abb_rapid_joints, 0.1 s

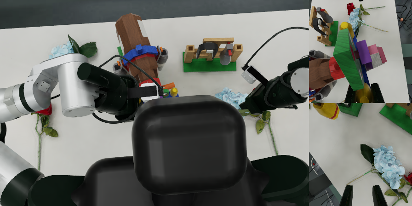R joints -63 -102 83 -114 -125 35 -123, 251 -286 225, 1 48 -87, 59 -71 -38, 29. L joints -67 66 -38 -136 89 74 99, 248 55 366, -1 -50 -87, -100 3 0, 20. Camera 60 26 1192, 22 -2 -98, -8 -100 0
T_ROB_R: MoveAbsJ [-63.2,-101.7,82.5,-114.4,-125.3,35.4,-123.1], vmax, fine, tool0;
T_ROB_R: g_MoveTo 29.0;
T_ROB_L: MoveAbsJ [-66.8,66.3,-37.8,-136.4,89.4,73.9,99.3], vmax, fine, tool0;
T_ROB_L: g_MoveTo 19.8;

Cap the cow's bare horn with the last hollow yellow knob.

T_ROB_R: g_MoveTo 28.6;
T_ROB_L: g_MoveTo 32.5;
